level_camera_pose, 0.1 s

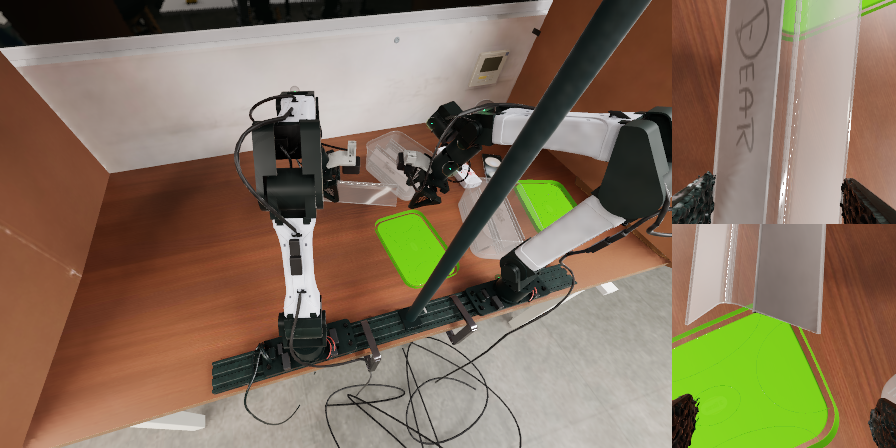R 203 525 514, -48 88 3, 8 1 100, 82. L 0 526 526, 44 90 -7, -7 -4 -100, 57. Camera 667, 0 79 61, 100 0 0
R551631379452588503508501600082 L500631381544590493493496400057

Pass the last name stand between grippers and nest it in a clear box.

R550632378451587503508501600082 L500629382546589496493499400054
